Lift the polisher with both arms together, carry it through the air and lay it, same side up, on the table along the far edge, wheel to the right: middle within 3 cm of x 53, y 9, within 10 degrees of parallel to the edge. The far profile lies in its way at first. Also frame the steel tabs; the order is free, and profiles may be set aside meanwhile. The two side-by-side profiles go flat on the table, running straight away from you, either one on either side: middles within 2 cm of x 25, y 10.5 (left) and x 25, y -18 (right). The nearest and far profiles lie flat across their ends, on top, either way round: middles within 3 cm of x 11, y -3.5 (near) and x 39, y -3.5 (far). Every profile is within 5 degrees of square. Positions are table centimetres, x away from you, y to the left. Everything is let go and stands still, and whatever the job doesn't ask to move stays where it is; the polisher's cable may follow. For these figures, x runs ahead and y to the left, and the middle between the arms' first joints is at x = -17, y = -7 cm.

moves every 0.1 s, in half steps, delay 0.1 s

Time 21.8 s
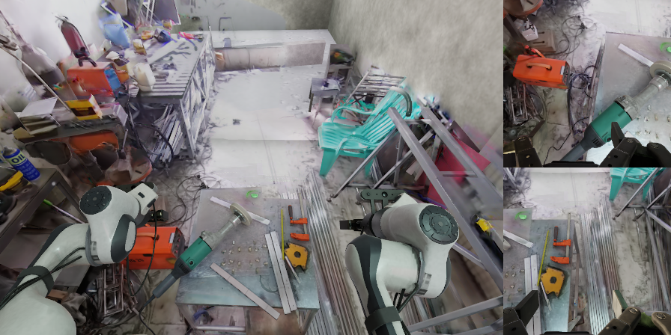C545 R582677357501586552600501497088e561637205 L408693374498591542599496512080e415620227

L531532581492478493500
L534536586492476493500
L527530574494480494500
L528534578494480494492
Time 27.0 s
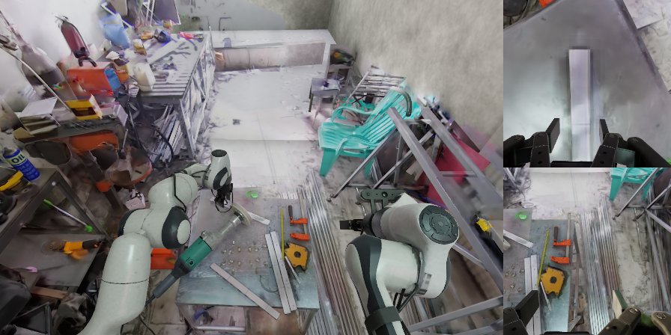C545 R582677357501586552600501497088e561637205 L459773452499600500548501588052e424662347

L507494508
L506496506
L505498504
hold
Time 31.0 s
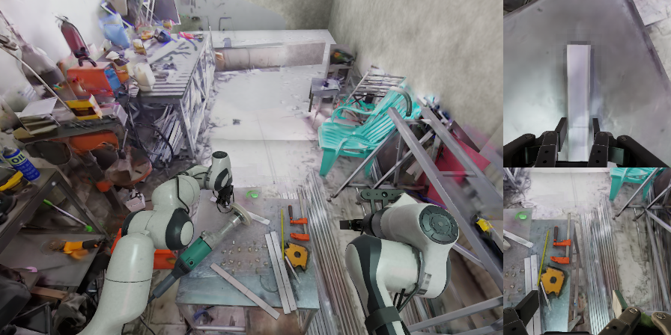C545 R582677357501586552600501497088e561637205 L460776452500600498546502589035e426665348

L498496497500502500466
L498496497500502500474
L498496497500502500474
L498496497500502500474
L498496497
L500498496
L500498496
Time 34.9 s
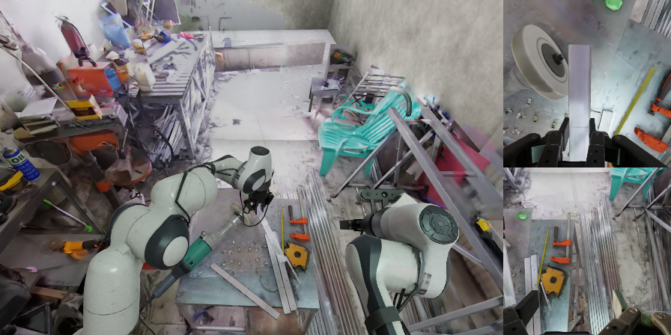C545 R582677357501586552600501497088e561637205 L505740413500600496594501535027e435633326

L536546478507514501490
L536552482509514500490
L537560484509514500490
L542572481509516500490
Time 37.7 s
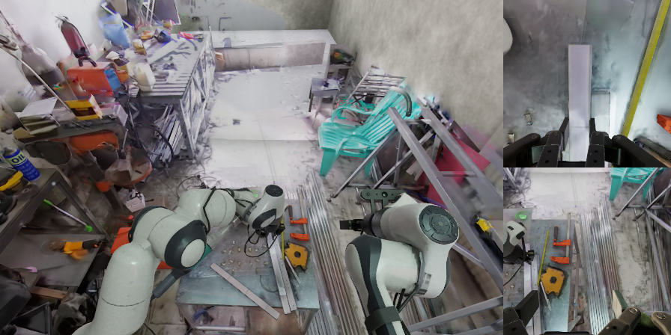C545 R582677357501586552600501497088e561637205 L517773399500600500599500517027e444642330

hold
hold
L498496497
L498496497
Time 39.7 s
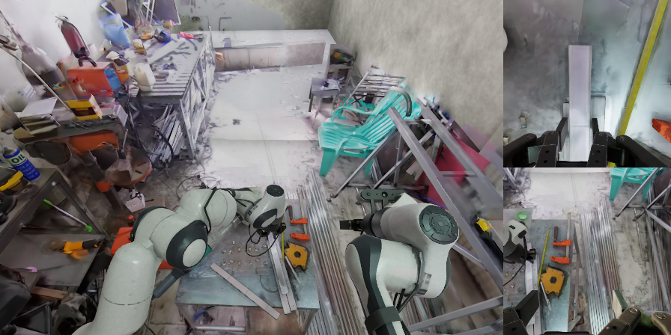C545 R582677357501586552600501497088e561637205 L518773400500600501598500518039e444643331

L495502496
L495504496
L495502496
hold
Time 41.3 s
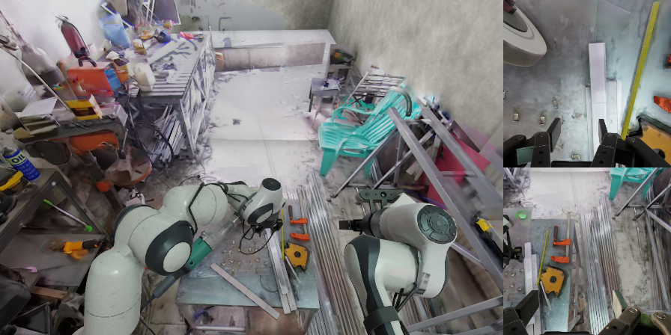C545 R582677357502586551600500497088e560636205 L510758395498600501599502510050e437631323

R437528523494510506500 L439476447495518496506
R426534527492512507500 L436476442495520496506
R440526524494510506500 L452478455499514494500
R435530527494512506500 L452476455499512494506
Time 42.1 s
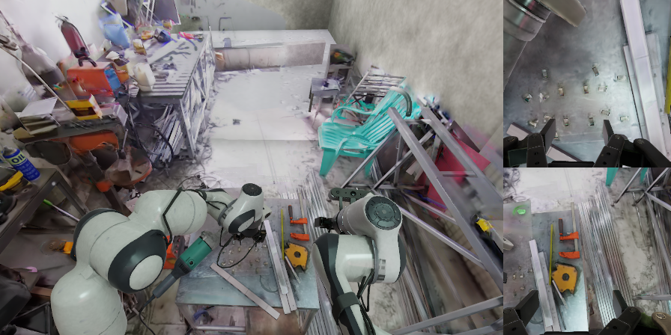C545 R565686362505590544599502486088e559630212 L490753380495600496599504489062e428618310

R423530534492514507500 L453472460501514493506
R410534536491516509500 L445470455500518491505
R426526532492512507500 L459472468502512492500
R423528534490512508500 L456470467504512491506
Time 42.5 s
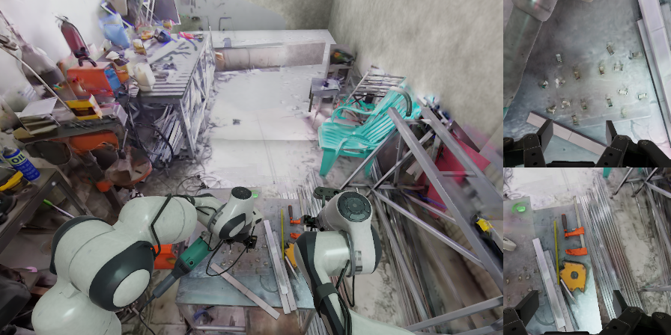C545 R555692365506591540598502480088e557625218 L481750373494600493598504480068e425614301

R420530533491514509500 L453468464505514493506
R410536536490516510500 L447466458504518491505
R425530530493512508500 L461470471505514493500
R424532533490514508500 L457466471505514493505
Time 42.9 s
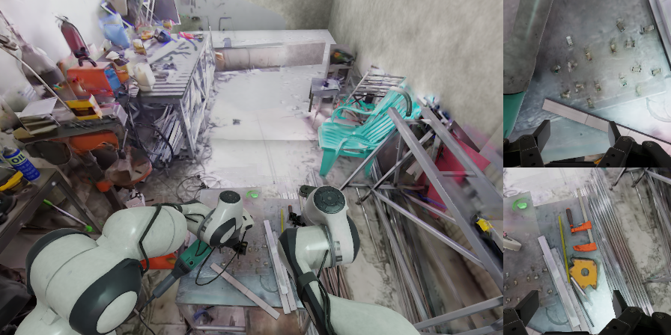C545 R545697368507593536597503474088e556619225 L471748366494600492596503471073e423610291

R423532534491514509500 L453464469505514493506
R413536537489518509500 L445464462502518492505
R432528533492514507500 L455466472503512494500
R430532534490514508500 L450464473503516494507
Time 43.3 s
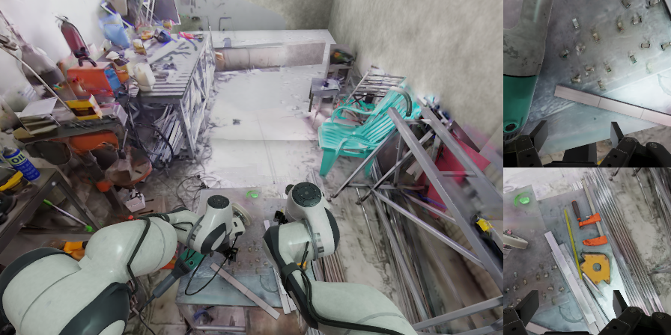C545 R534702371507595531595503469088e554615234 L463746360494599492592503462079e422608280

R429534537490516508500 L448464472503518494507
R419538540490518508500 L440464467501522493507
R434530534492516507500 L456468474501518493500
R431532536492514507500 L455470477502514492500
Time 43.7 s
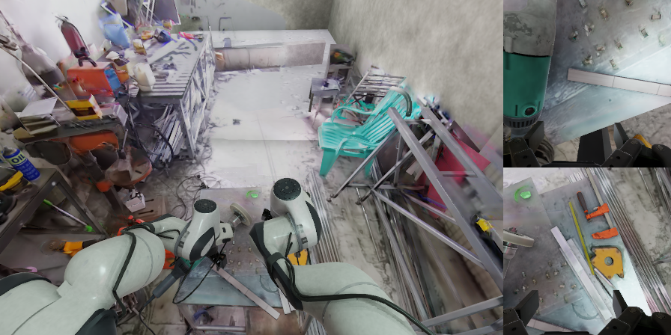C545 R524707374507596526593504463088e552612244 L452743354492599492588503452086e420607269

R430532539490516508500 L454472480502514492500
R424536540490518506500 L444474478502514492500
R440530536493514504500 L460476486504510491500
R436532538493514504500 L454480491504508491500
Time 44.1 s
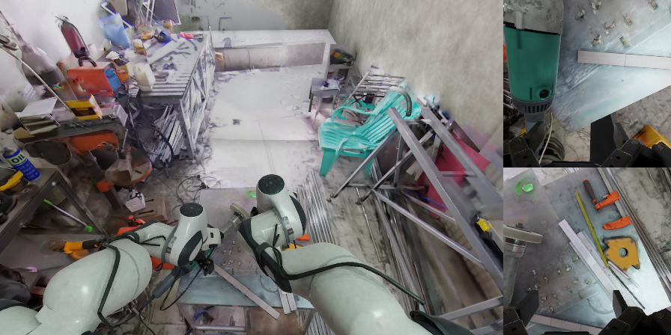C545 R513712377505598521590505456088e551609256 L441742350491599491583503445086e418608261

R433534540491514505500 L445482496504508491500
R422538541490516503500 L433484498503510494500
R435530536493512504500 L445484503503508494500
R431534536491514505500 L437488510504510495500
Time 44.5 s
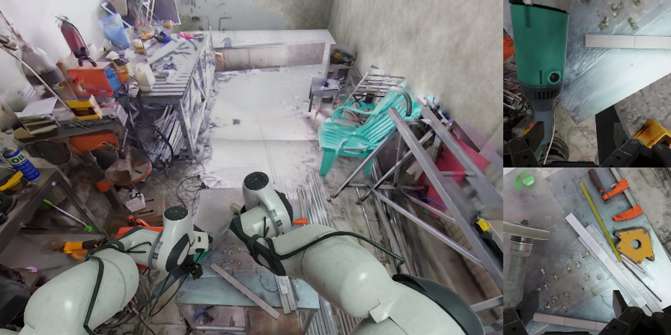C545 R503717380505598517587504451088e552608268 L432742346493599490581500441086e416608255

R430536539490514506500 L430490514505512497500
R421538539489516504500 L417494516505512497500
R435532531489514504500 L435492520505510497500
R432534531485516506500 L439502522508510498500
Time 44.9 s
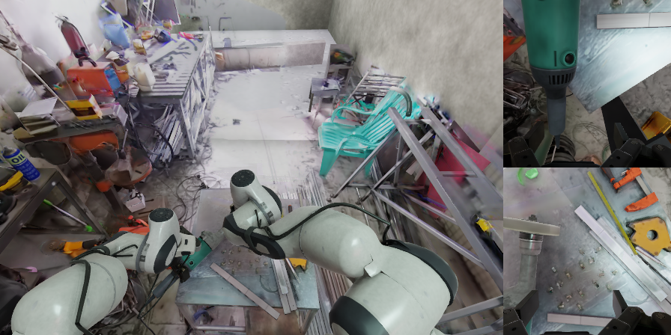C545 R493722384504599514584504446088e554609283 L420744345493599489578499437086e416609253

R429538533485518506500 L443512525508510498500
R418542534484520504500 L437524526510512497500
R432534526486516503500 L453520526508510498500
R435542531486516503500 L463536528507506496500
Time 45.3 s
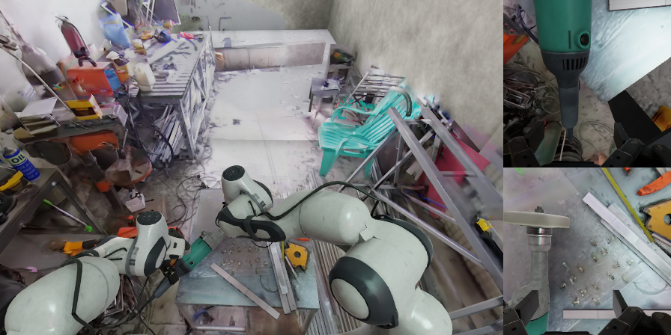C545 R484727388502600508579503439088e557614299 L411746344492599489574499433086e415609254

R441548537488516502500 L472548532505502497500
R440550540489516501500 L475558532505502497500
R440560545491512500500 L482556533
R443568550495508498500 L488548532
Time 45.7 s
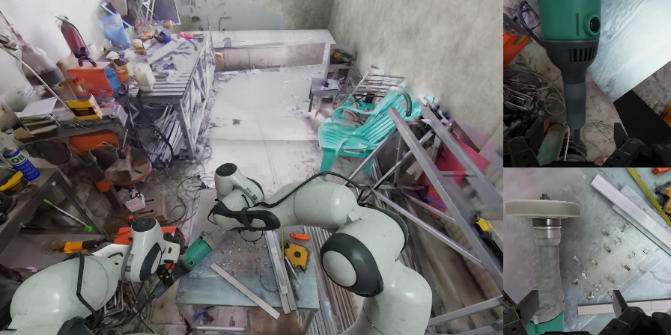C545 R475734392499600502575502434088e556621313 L406752344492599491573500432086e415608259

R447570552496506497500 L492538534
R458556544 L493526533
R468550541 L494514535505498497500
R478542539 L494504535506498499500
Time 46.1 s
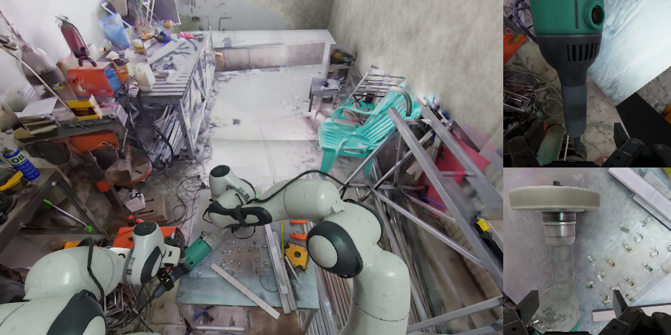C545 R467744398498600499574501433088e552630323 L405759343492599489573498431086e414607267

R485536538502502495500 L495498537506498499500
R487532535502502495500 L495496537506498499500
R488526527502502495500 L495496537506498499500
R491518521502502495500 L497498531
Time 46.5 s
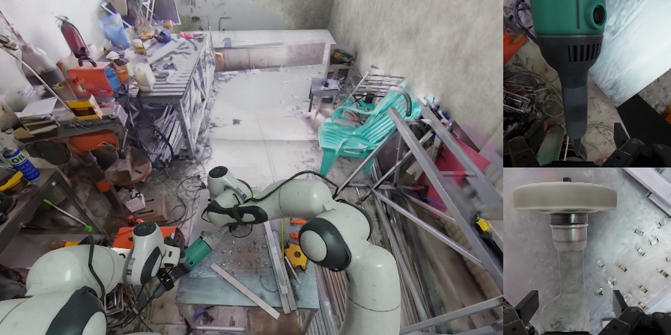C545 R465749402498600499574501433088e549636328 L405759344493599490573499431086e414607269

R495516519502502495500 L499500523
R498514517502504495500 L501502513
R499514519502504495500 L503502505
R499514519502502495500 L503502501
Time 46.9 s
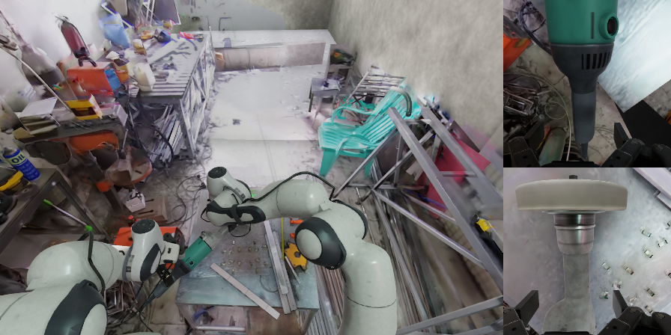C545 R463752404498600499574501432088e548639330 L404759348493599492573500432086e413607271

R498516517502502495500
R499512514502502495500 L503498498
R500508512502502495500 L503498498
R500504509502502495500 L503498498
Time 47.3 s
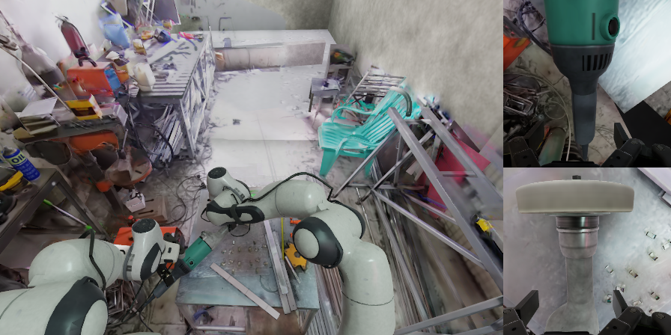C545 R463754406498600498574501432088e547641331 L405759348493599491573499432086e413607272

R502500508503502494500 L503498498
R503498505503502494500
R503498505502502495500
R502500503
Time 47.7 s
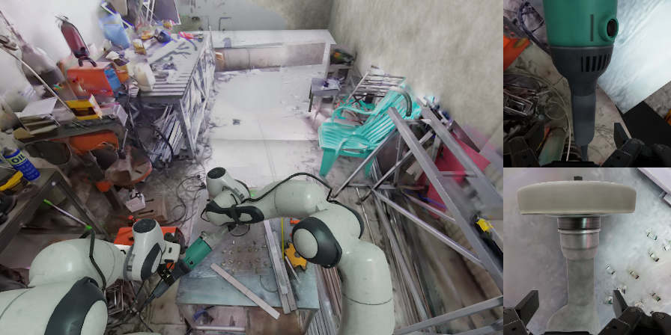C545 R463754406499600499573500432088e547641331 L405759348493599492573499432086e413607272

R500500504
hold
hold
hold
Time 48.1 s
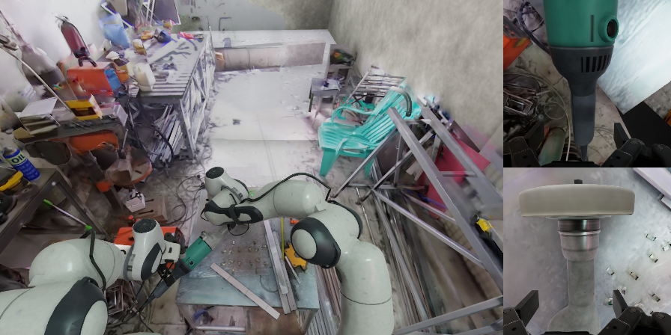C545 R463754407500600499573499432088e546642331 L405759348493599492573499432086e413607272

hold
hold
hold
hold
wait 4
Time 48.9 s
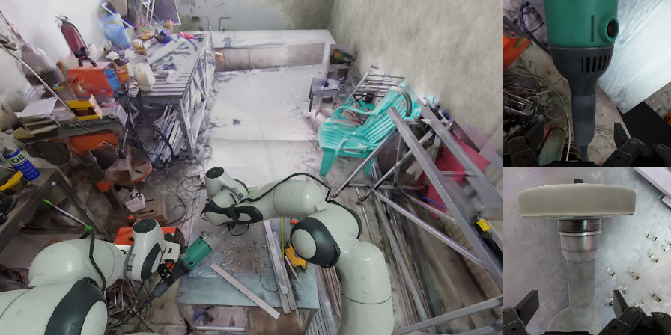C545 R463754407500600499573499432088e546642332 L405759348493599492573499432086e413607272

hold
hold
hold
hold
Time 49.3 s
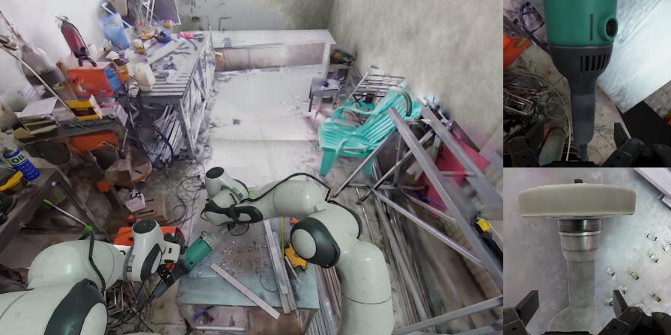C545 R463754407500600499573499432088e546642332 L405759348493599492573500432086e413607271

hold
R506514503 L500516500
R510528506 L502530499
R515540510500498500500 L503544496500498500500
R516548512 L504554495
R511548512 L503556498
R505542513502496503500 L503554501
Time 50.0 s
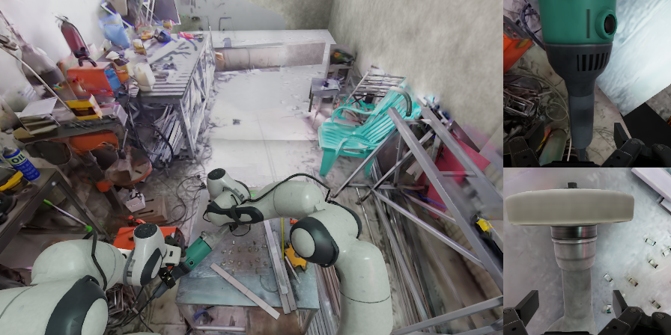C545 R466759407502600498572498431088e546643333 L405762347492600494573502432086e413607274

R502534512503496505500 L501548502
R500526512505496504500 L499542503496496497500
R501524511504494503500 L498538505
R503522510504494503500 L498536505
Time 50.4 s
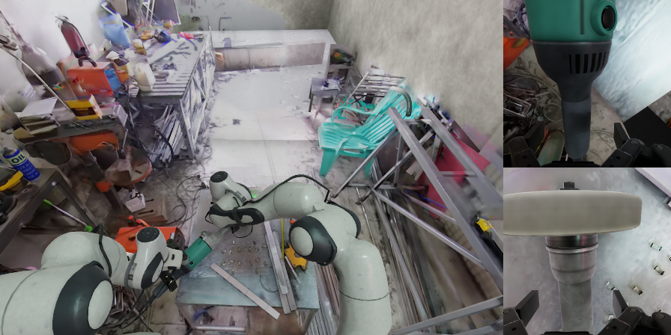C545 R467763409501600499572498431088e546646334 L406767346493600493574501432086e412607280

R502524508502494503500 L498536505
R500520509502494503500 L498532505
R499516507502494503500 L499526507
R497512506502494503500 L499522507
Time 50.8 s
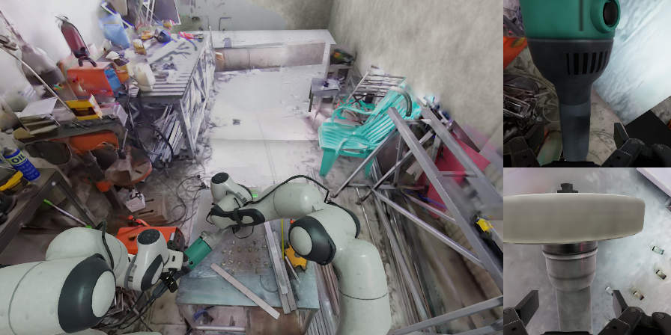C545 R468765409502600499572498431088e546646335 L406769345493600493574501433086e412608283

R495508507502494503500 L499518510
R495508507502494503500 L499516510
R495508507502494503500 L499516510
R496508505502496503500 L499516510
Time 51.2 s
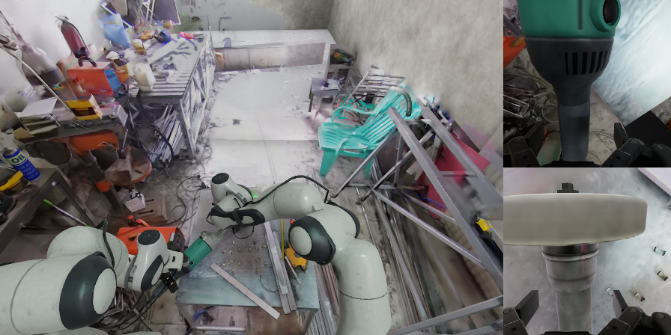C545 R468766409501600499573498431088e546647335 L406770345493600493574501433086e411608285

R497506504 L500512509
L501508506
L501504502
hold
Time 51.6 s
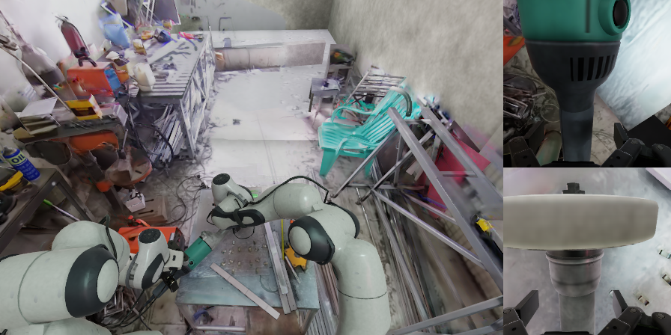C545 R467767410500600500574500433088e546647335 L406772347494599492575499433086e411609289

R501498497 L499496498
R501498497 L499494498
R501498497 L499494498
R501498497 L499494498
R501498497 L499494498
R501498497 L499494498
R501498497 L499494498
R501498497 L499494498
R501498497 L499494498
R501498497 L500496496
